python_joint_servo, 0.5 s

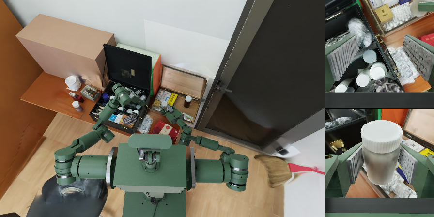R joints 127 -80 16 97 -10 -56 -122, 539 -50 132, 76 45 -47, 50 -86 0, 44. L joints -132 -105 130 -98 -18 111 -7, 532 115 209, 31 -30 -90, -72 -69 -2, 65. Camera -178 -44 1395, 48 0 -88, 3 -100 2
right.servo_j([2.218, -1.398, 0.287, 1.693, -0.177, -0.980, -2.132])
right.gripper.move(0.044)
left.servo_j([-2.299, -1.829, 2.265, -1.706, -0.313, 1.943, -0.124])
left.gripper.move(0.065)

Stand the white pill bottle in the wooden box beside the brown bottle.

right.servo_j([2.090, -0.999, 0.441, 1.867, -0.069, -0.734, -2.219])
right.gripper.move(0.037)
left.servo_j([-2.057, -1.569, 2.088, -2.130, -0.283, 1.930, -0.059])
left.gripper.move(0.070)
